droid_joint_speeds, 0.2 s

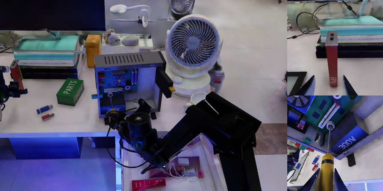R joints 49 120 53 54 13 58, 371 78 87, 78 58 -24, 19 -58 -79, 18. L joints 26 119 50 61 18 4, 487 491 95, 97 16 -17, 16 -99 -1, 38. Camera -246 -40 699, 77 4 -64, 9 -99 5

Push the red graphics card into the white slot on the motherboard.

[0.09, -0.14, -0.09, -0.19, 0.18, -0.20, 1.00, 0.00, 0.00, 0.00, 0.00, 0.00, 0.00, 0.57]
